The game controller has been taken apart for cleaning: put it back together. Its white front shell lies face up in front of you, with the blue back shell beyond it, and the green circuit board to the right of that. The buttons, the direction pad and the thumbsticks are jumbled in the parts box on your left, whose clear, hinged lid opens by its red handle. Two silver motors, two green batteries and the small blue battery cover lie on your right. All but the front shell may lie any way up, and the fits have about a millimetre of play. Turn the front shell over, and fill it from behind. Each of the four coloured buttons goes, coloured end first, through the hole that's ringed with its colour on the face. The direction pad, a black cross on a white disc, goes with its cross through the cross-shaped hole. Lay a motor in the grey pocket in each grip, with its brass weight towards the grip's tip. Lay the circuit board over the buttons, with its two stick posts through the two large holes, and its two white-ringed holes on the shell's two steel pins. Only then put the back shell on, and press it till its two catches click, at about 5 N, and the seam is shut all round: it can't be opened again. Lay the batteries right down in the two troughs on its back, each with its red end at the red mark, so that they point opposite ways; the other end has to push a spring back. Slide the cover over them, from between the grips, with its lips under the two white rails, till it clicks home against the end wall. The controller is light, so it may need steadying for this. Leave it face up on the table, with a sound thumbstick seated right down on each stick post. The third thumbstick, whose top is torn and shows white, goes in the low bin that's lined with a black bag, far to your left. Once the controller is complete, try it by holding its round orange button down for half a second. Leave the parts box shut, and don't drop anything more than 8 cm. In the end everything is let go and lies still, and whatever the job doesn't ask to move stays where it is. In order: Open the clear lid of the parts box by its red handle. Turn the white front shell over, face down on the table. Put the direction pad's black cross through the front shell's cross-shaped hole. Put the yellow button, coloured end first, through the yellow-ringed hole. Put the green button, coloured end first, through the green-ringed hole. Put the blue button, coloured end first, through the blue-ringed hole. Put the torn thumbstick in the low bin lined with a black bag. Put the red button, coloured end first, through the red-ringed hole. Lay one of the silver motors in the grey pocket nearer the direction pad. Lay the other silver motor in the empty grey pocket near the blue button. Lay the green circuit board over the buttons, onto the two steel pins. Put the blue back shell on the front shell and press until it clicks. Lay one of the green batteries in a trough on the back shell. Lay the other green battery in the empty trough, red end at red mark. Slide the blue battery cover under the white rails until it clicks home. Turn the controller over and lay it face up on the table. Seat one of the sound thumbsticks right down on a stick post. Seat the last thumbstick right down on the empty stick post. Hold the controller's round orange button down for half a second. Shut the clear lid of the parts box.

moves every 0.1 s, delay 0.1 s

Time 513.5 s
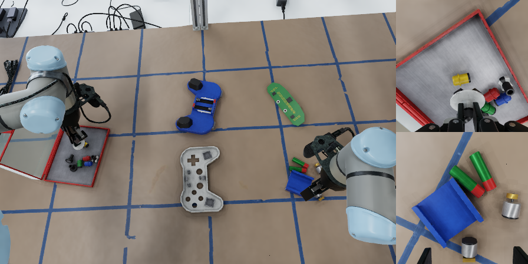C565 R569697294500600500587500548087 L393692332481595476575499434013

L643490494494501502490
L607492491495501502490
L629489479494501503490
L598492481495501503490
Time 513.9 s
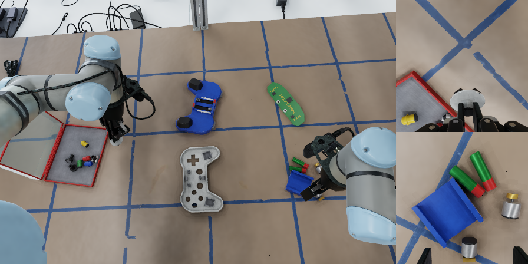C565 R569697294500600500587500549087 L424690332479594472575497434013

L614489469494501504490
L614488461494501505490
L600489462495501505490
L573492469497501504490
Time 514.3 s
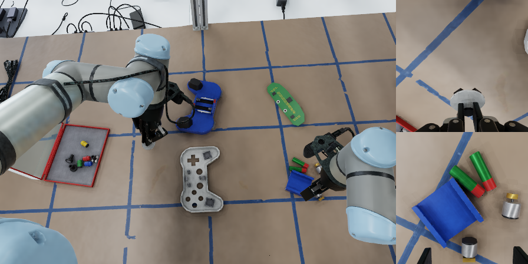C565 R569697294500600500587500549087 L451687326476592468574496433013

L546496479498501503490
L525499488
L513500493
L506501496
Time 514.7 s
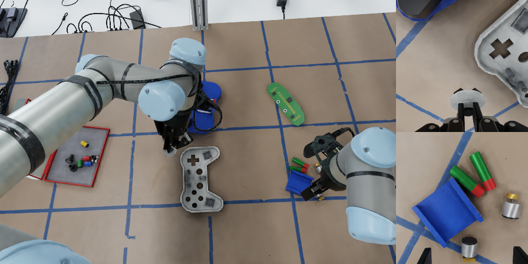C565 R569697294500600500587500549087 L464685321474590467574497433013

L503501498
L502502499
hold
hold
